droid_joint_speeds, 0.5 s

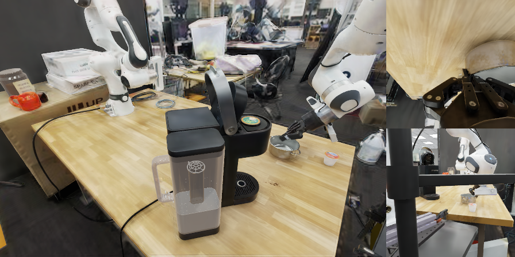R joints 9 45 -34 -120 109 128 -141, 578 -179 48, 58 33 -75, -50 87 0, 6. Camera 259 589 527, 69 -53 -50, -62 -78 -3

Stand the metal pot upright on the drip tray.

[0.21, -0.33, 0.02, -0.22, -0.16, 0.11, -0.01, 1.00]
